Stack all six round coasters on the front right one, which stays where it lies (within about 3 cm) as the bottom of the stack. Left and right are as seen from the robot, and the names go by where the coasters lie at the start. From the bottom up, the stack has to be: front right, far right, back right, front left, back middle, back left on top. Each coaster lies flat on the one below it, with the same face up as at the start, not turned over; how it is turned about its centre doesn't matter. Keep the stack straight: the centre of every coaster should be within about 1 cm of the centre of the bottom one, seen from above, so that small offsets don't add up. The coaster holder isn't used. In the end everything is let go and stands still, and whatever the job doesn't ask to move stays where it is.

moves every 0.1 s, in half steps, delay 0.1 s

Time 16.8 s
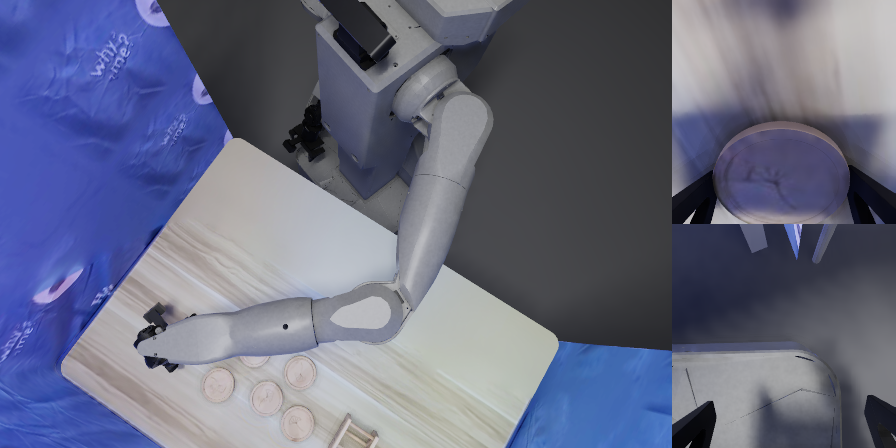C577 R467877403471592476438501578089e550780487 L410773236500600500574500567078e517717252 E500524

L499478502500500500494
L499452502500500500494
L518442497500500500504
L535434492
L560452486
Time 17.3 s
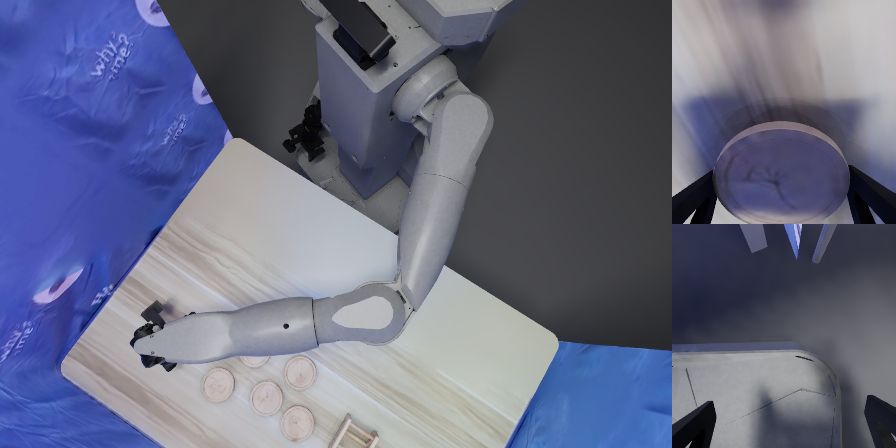C577 R467877403471592476438501578089e550780487 L411767238501600500575499566078e519714251 E500524

L573468479
L565480480
L565488483
L570488487e570482479
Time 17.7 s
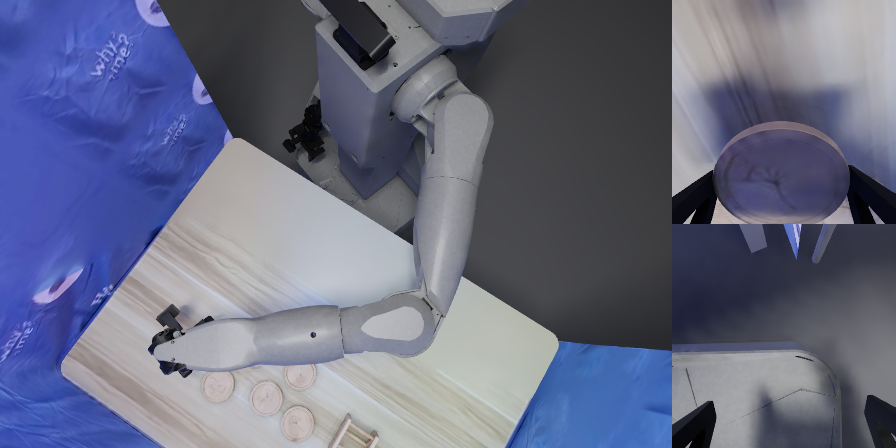C577 R467877403471592476438501578089e550780487 L423762235500600500574500567078e531711246 E500524

L562488490e562482483
L563486482
L562490483
L562494490
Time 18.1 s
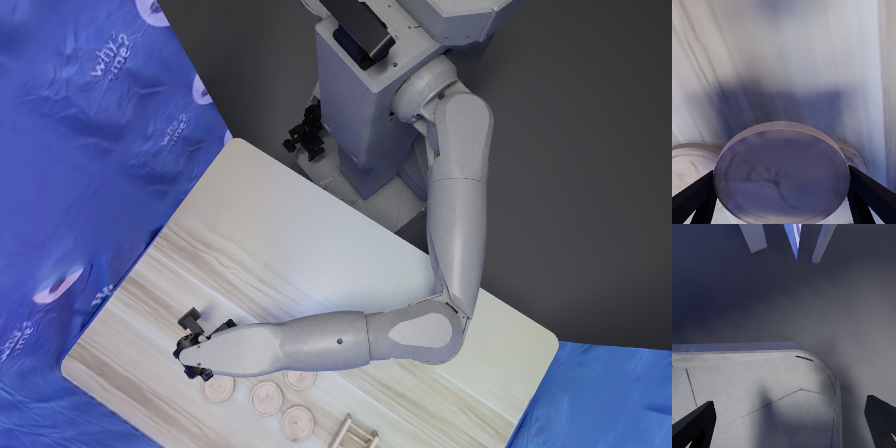C577 R467877403471592476438501578089e550780487 L435761233501600500575499567078e542709243 E500524

L539496490
L529498493
L527500496
L528500497
